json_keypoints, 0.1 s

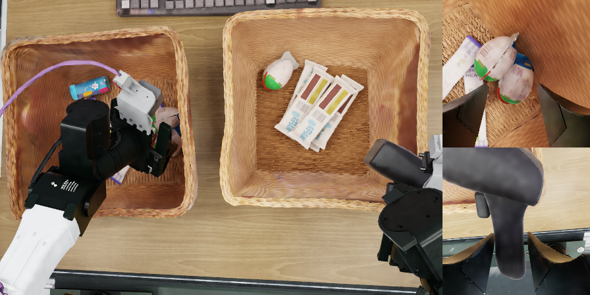R 205 -192 236, 40 -3 -92, -7 -100 0, 40. L 327 189 67, 47 -42 -77, -47 -86 19, 62. Camera 286 -11 855, 3 11 -99, 2 -99 -11
{"right": {"points": [157.7, -188.6, 346.1, 207.6, -161.8, 236.2, 203.2, -221.4, 235.9]}, "left": {"points": [270.6, 240.1, 159.5, 308.0, 154.0, 74.3, 346.3, 224.7, 59.0]}}

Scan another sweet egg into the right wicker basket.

{"right": {"points": [158.0, -188.3, 345.9, 206.4, -181.4, 235.9, 204.9, -201.4, 235.8]}, "left": {"points": [269.0, 239.3, 153.1, 305.1, 154.2, 66.1, 342.9, 226.0, 50.7]}}
